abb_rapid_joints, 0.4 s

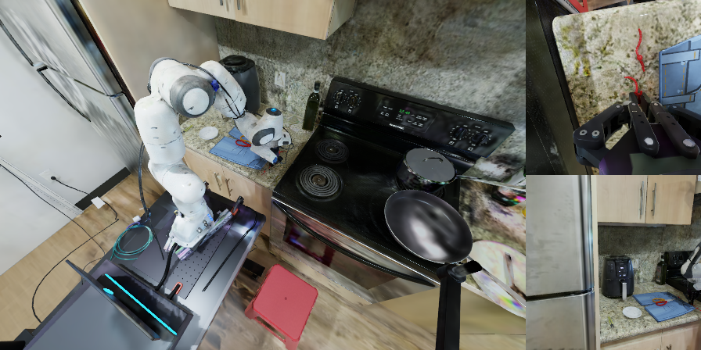R joints -15 7 -10 -144 3 153 -16, 420 -198 13, 0 0 -100, 25 97 0, 13. Camera -260 -488 881, 54 27 -80, 44 -90 -1
MoveAbsJ [-14.5,7.3,-10.4,-144.4,3.3,152.5,-15.6], vmax, fine, tool0;
g_MoveTo 12.7;

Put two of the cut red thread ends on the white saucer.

MoveAbsJ [-14.3,0.7,-10.9,-144.2,0.6,145.7,-13.5], vmax, fine, tool0;
g_MoveTo 0.2;
